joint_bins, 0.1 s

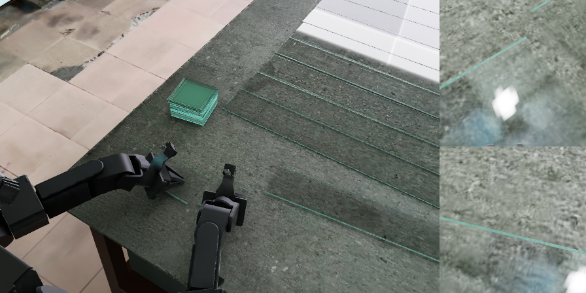R joints -26 10 35 -71 -23 -10 34, 569 -81 15, 76 25 -59, 31 -95 -1, 9. L joints 24 -11 -29 72 19 -12 -36, 543 55 16, 66 -46 -60, -58 -81 -2, 9. Camera -83 -476 1055, 56 36 -75, 55 -84 0

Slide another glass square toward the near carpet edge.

133 130 128 120 129 124 132 24 127 126 128 131 130 126 126 23
